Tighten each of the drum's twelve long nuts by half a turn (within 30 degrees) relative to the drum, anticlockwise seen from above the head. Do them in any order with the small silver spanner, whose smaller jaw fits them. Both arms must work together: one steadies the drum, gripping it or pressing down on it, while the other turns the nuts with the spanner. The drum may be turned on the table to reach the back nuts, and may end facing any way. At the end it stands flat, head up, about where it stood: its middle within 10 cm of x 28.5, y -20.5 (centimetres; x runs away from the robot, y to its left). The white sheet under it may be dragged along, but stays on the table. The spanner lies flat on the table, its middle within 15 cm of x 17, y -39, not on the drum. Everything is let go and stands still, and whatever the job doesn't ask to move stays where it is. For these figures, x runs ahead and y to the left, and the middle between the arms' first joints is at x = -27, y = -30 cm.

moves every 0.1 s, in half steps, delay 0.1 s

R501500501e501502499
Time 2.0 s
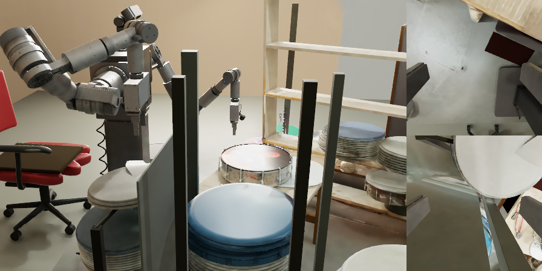C520 R448620583501600502510498599080e393562527 L538699801501600500488500401080e482677814

R508498512506498497500e504506496 L497502503
R512496522510498496500e509514492 L498502504
R514494530514498495500e515520489
R518492538517496492500e518528487
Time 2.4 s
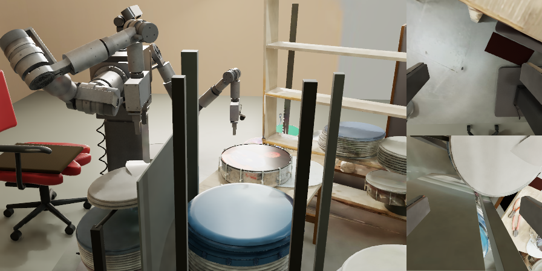C520 R449619585503600506509494599080e394563526 L539699801501600499488500401080e482677814

R520488544520498493500e521532484
R521482551526498493500e521538484
R521476553529498490500e519546483
R521468553532502487500e516552482
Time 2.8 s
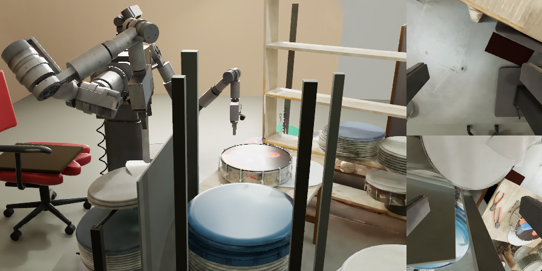C520 R453616595508597522506478597080e398570524 L539699801501600500488500401080e482677814

R521462551536504489500e512556484
R522454545537506488500e506558486
R521444538537510488500e499558487
R521434529540512488500e492558488
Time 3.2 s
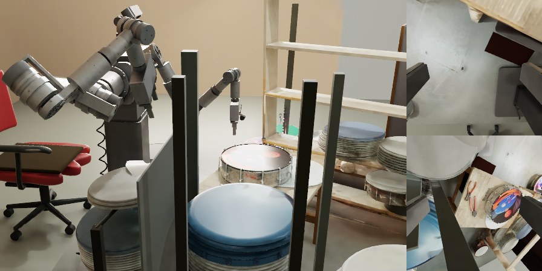C520 R458607606518588545506453588080e400581520 L539699801501600500488500401080e482677814

R520432517540516488500e482560492
R520428504540520488500e473558494
R519424491539522489500e465552497
R517420477536526486500e455546500
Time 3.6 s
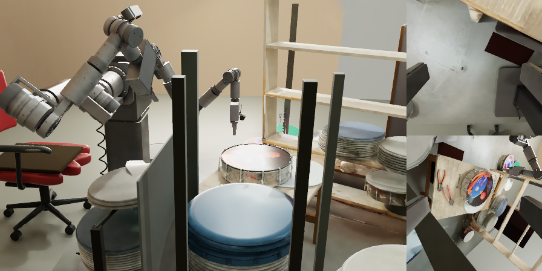C520 R461594610530571563510432573080e398592519 L539699801501600500488500401080e482677814

R513418470533528486500e449540503
R509416462532528485500e442530507
R507420454528530486500e430516512
R507434445523534493500e427506515
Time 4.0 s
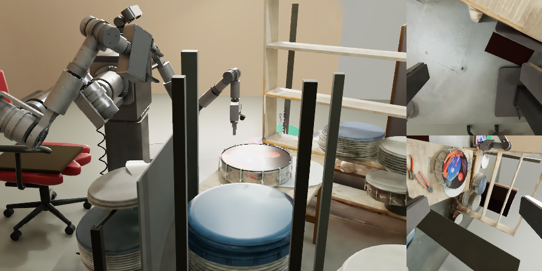C520 R463574604552548571514413548080e387600520 L539699801501600500488500401080e482677814

R501432448519532491500e430496518
R497434455515530489500e430488520
R495434459512530489500e429480523
R493438466508530490500e434470525
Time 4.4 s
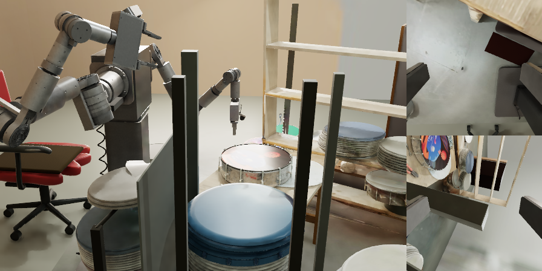C520 R463559595570534563516407532080e373599523 L539699801501600500488500401080e482677814

R493442474503528492500e441462527
R492444485498524491500e446456527
R495452494496520493500e453452529
R499458501496518496500e459450529
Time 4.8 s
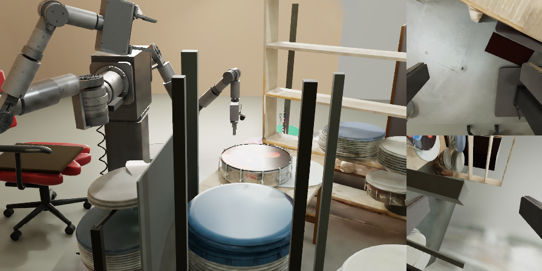C520 R461548591582528551515405528080e362592528 L539699801501600500488500401080e482677814

R501462507496516496500e466450528
R502466511493514495500e472452525
R502472517492510497500e479454524
R503478519493508498500e483460520
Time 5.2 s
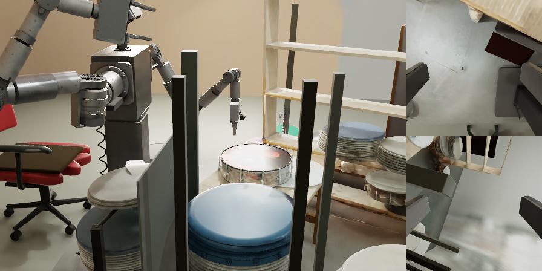C520 R461539593588526539515406529080e354582534 L539699801501600500488500401080e482677814

R504484513496506498500e488468516
R504486510496504498500e492478512
R503490506e495484507
R501496501e498494504
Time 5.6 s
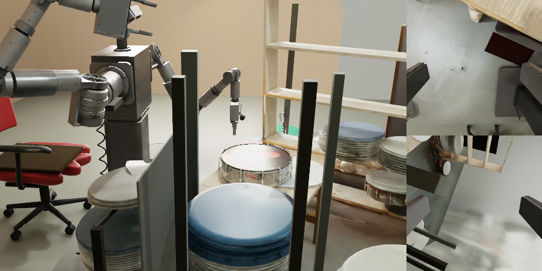C520 R461536596589527535516406532080e352576537 L539699801501600500488500401080e482677814

hold
R501496499
R501494499
R500496500
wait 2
R506494495497504497500e497494506
R524484481489514494500e489474518
R546470467479526489500e481446536
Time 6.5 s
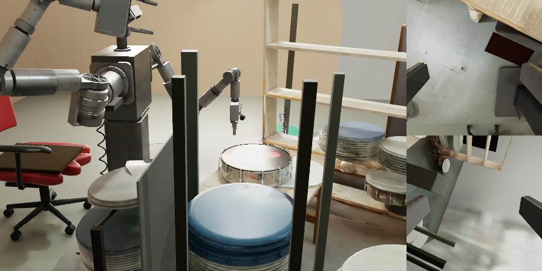C520 R463535595591526532515407533080e351573539 L539699801501600500488500401080e482677814

R566454459465534485500e477420555
R580442466450536483500e485392576
R594434488436534483500e498372593
R608436524423528483500e523356609
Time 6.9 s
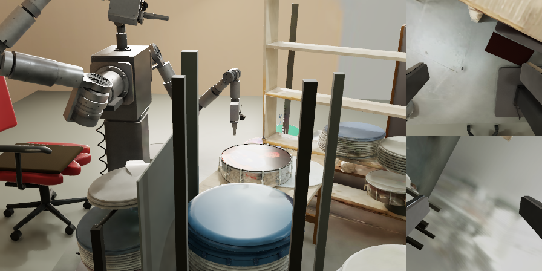C520 R477523588598517502513419557080e349555551 L539699801501600500488500401080e482677814

R627450572411516488500e552350620
R642480625404502495500e584350632
R654524671402488502500e611364635
R649576705406474509500e631386633
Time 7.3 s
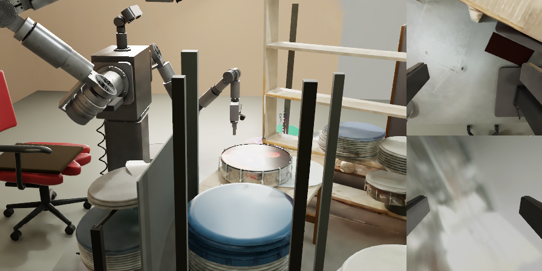C520 R504512607599501489511470595080e360526575 L539699801501600500488500401080e482677814

R635626715414466515500e638412626
R606658704424462520500e636438615
R573666677438462521500e618462595
R543640631458470516500e593480570
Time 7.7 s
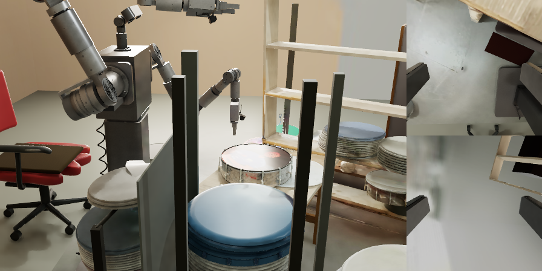C520 R529536650599510512485529594080e386509599 L539699801501600500488500401080e482677814

R519592575478482512500e556490541
R507540529493494507500e522498518
R503508503
hold
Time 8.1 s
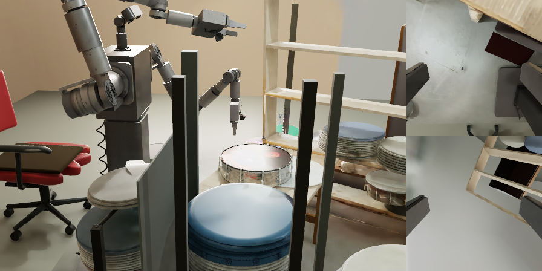C520 R533552665596520521472541587080e397506608 L539699801501600500488500401080e482677814

hold
hold
R501502504497498500500e503500500
R507504510496494498500e510500502
R513508521494492500500e520498504
